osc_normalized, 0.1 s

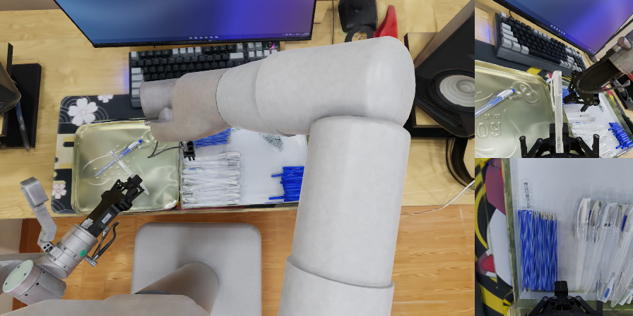R 375 -57 32, -3 -1 -100, -99 -10 3, 0. L 284 60 82, 79 -54 -30, -25 -72 65, 8. Camera 164 -166 768, 23 0 -97, -2 -100 -1

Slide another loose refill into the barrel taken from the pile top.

[-0.005, 0.007, -0.009, 0.004, 0.003, -0.004, 1.00, 0.000, 0.000, 0.000, 0.000, 0.000, 0.000, 1.00]
